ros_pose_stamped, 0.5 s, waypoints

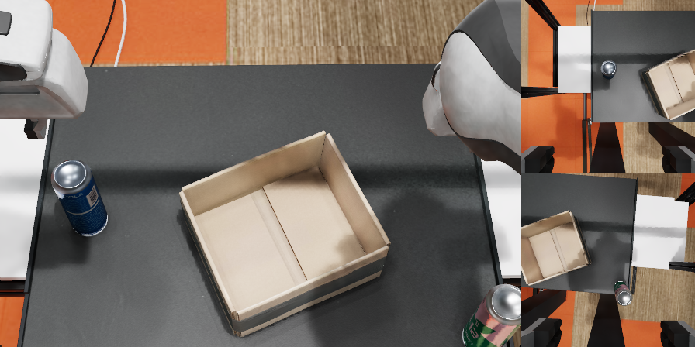R 336 -239 401, 0 0 -100, 7 -100 0, 72. L 340 248 418, 2 0 -100, -1 -100 0, 77. Camera -44 5 1000, 50 0 -87, -1 -100 0
right_pose: {position: {x: 0.3362, y: -0.2390, z: 0.4013}, orientation: {x: 0.999, y: 0.035, z: 0.000, w: 0.002}}
right_gripper: {position: 0.0719}
left_pose: {position: {x: 0.3401, y: 0.2484, z: 0.4182}, orientation: {x: -1.000, y: 0.003, z: -0.008, w: 0.001}}
left_gripper: {position: 0.0774}

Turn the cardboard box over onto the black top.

right_pose: {position: {x: 0.3777, y: -0.2128, z: 0.2691}, orientation: {x: 0.983, y: 0.172, z: -0.060, w: -0.002}}
right_gripper: {position: 0.0656}
left_pose: {position: {x: 0.3771, y: 0.2572, z: 0.3427}, orientation: {x: -0.999, y: -0.047, z: 0.004, w: -0.003}}
left_gripper: {position: 0.0732}
